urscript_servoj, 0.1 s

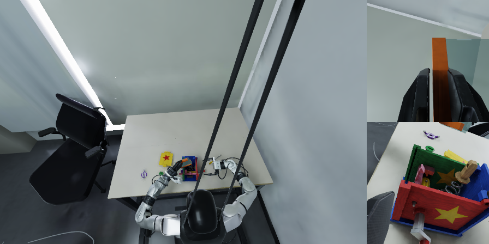R joints -64 -63 74 27 66 -36 63, 312 -84 146, 10 95 -29, 94 1 34, 79. L joints -26 62 -16 -16 11 -21 -1, 317 69 244, 63 -74 22, -3 -31 -95, 13. Camera -77 75 1094, 65 -4 -76, -9 -100 -2
servoj([-1.1111, -1.0918, 1.2885, 0.4748, 1.1590, -0.6363, 1.0962]) # right
rq_move(11) # right
servoj([-0.4503, 1.0743, -0.2844, -0.2785, 0.1905, -0.3717, -0.0110]) # left
rq_move(213) # left

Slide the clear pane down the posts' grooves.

servoj([-0.5114, 1.0930, -0.3852, -0.3001, 0.3303, -0.4729, -0.0829]) # left
rq_move(255) # left
